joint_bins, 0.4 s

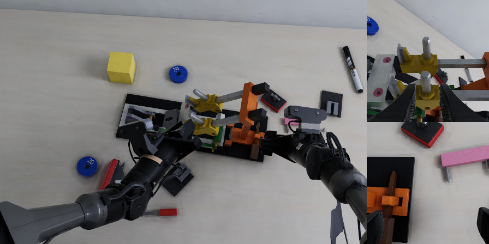R joints 12 96 -44 11 12 3, 363 -220 72, 51 13 -85, 1 -99 -15, 91. L joints -52 96 -40 -44 -36 -21, 333 19 166, 84 -40 -36, -5 -72 69, 25. Camera -1 -14 951, 40 4 -91, 10 -99 0

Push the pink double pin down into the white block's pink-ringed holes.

114 159 74 115 182 118 234 128 128 128 128 128 128 65
